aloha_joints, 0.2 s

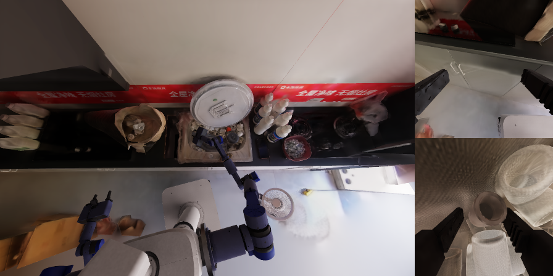R joints -55 72 70 -78 38 46 -49, 691 -234 -89, 61 37 -70, 73 -61 32, 44. L joints 108 91 -74 -139 22 48 -14, 349 428 114, 85 1 -53, 1 -100 0, 82. Base. Head -28 47. Camera 281 -251 1050, 28 -7 -96, -24 -97 0
[1.888, 1.590, -1.286, -2.434, 0.391, 0.842, -0.237, 1.00, -0.967, 1.255, 1.220, -1.368, 0.671, 0.804, -0.860, 0.54, 0.000, 0.000, 0.000, -0.487, 0.819]

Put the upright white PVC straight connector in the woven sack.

[1.888, 1.590, -1.286, -2.434, 0.391, 0.842, -0.237, 1.00, -0.966, 1.256, 1.220, -1.365, 0.671, 0.803, -0.861, 0.45, 0.000, 0.000, 0.000, -0.486, 0.820]
